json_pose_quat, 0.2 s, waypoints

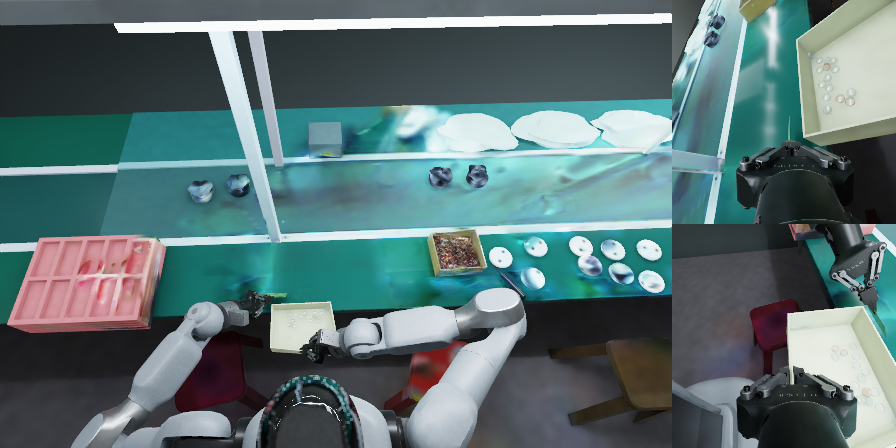R 258 61 79, 9 61 -79, 99 -15 -1, 6. L 445 158 66, 46 -54 -70, -84 0 -55, 1. Camera 8 -25 1345, 49 -3 -87, -4 -100 1
{"right": {"position": [0.258, 0.061, 0.079], "rotation": [0.214, -0.717, -0.617, -0.244], "gripper": 0.006}, "left": {"position": [0.445, 0.158, 0.066], "rotation": [0.001, -0.591, 0.709, -0.385], "gripper": 0.001}}

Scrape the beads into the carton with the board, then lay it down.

{"right": {"position": [0.294, 0.059, 0.078], "rotation": [0.210, -0.718, -0.615, -0.249], "gripper": 0.000}, "left": {"position": [0.459, 0.189, 0.063], "rotation": [0.010, -0.593, 0.709, -0.383], "gripper": 0.000}}
